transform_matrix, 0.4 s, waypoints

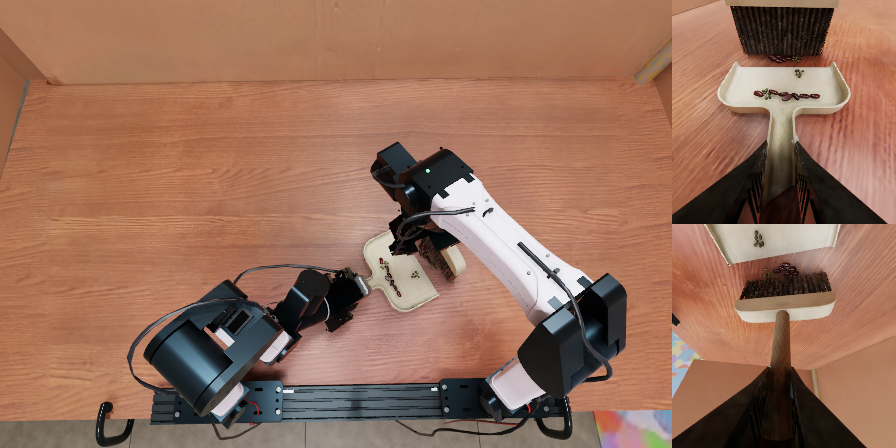R 297 -168 189, 20 -51 -84, 94 34 2, 20. L 209 1 20, 39 -72 -57, -89 -46 -2, 26. Camera 20 52 897, 36 -1 -93, -1 -100 0
right matrix: -0.271 0.941 0.201 0.297 0.794 0.337 -0.506 -0.168 -0.544 0.022 -0.839 0.189; gripper: 0.020
left matrix: 0.253 -0.886 0.389 0.209 -0.516 -0.464 -0.721 0.001 0.819 -0.019 -0.574 0.020; gripper: 0.026

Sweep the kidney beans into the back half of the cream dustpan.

right matrix: -0.279 0.942 0.188 0.296 0.800 0.337 -0.497 -0.166 -0.531 0.012 -0.847 0.186; gripper: 0.000
left gripper: 0.000
